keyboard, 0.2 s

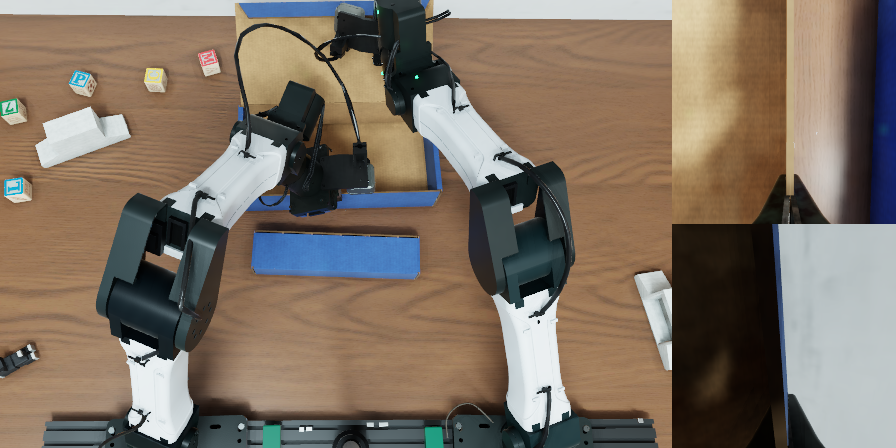R 106 731 610, -2 40 92, -2 -92 40, 2. L 19 847 331, 47 88 2, 3 1 -100, 2. Camera 903, 2 95 32, 100 -2 0

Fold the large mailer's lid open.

R> f37 w14 i1 x2 L> x2
